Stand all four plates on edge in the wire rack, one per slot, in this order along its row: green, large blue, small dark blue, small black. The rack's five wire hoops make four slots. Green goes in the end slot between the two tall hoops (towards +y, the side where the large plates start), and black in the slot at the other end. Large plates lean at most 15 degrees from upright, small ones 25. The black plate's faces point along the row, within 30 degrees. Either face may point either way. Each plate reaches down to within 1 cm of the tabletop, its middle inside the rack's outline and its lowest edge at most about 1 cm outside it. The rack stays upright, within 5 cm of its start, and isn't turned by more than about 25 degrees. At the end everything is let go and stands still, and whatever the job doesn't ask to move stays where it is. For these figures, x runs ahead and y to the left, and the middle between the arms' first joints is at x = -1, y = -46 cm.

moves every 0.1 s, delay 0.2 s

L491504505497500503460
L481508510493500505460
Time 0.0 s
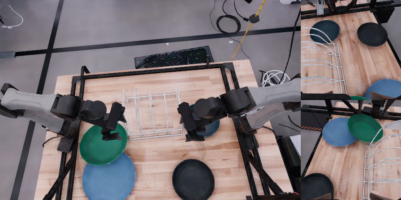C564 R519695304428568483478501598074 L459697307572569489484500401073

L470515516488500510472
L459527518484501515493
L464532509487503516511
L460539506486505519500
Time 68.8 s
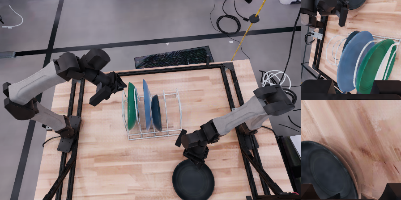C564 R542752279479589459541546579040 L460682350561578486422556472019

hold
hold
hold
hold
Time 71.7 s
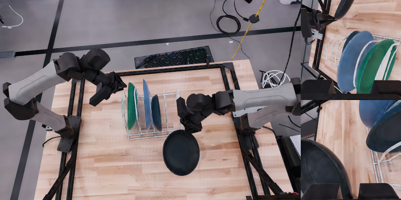C564 R523720311435570469498539592003 L460682350561578486422556472019

R482436544510480529497
R482441542510480528497
R483444541510480527497
R485446537511480528497
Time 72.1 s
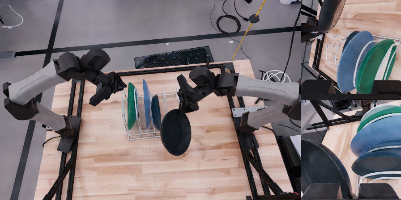C564 R516705327423555468482528594003 L460682350561578486422556472019

R486445536511481529497
R487446531512482530497
R486445530512482532497
R487446527513483533497
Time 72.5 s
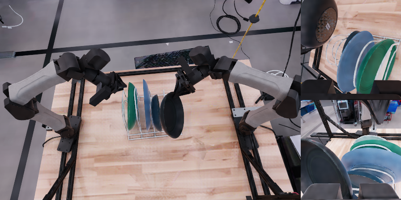C564 R510693345416538462465514592003 L460682350561578486422556472019

R488447526514484534497
R492456516512487527497
R496464506510490519497
R499474498507492512497
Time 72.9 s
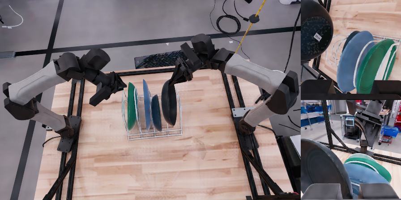C564 R505684355413520455454498589003 L460682350561578486422556472019

R501479497505494508497
R501482498504495507497
R501483499504496506497
R501485500504497505497
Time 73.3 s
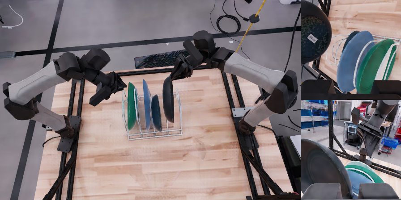C564 R504680356414514452450490586003 L460682350561578486422556472019

R501488502503499504497
R501494502
hold
hold
